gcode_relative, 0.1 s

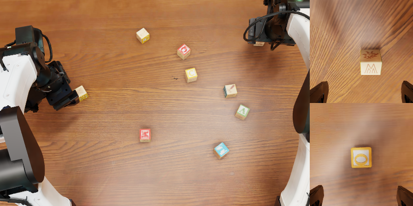R 515 -270 82, 33 -2 -94, -8 -100 0, 73. L 355 282 81, 12 -21 -97, 86 50 0, 72. Camera 12 33 907, 35 2 -94, -1 -100 -2

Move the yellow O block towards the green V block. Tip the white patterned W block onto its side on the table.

T1 G91 G1 X0.0 Y0.0 Z0.0 A0.0 B0.0 C0.0 S72.1
T2 G91 G1 X-0.6 Y0.1 Z-0.2 A-0.1 B-0.1 C0.1 S72.3
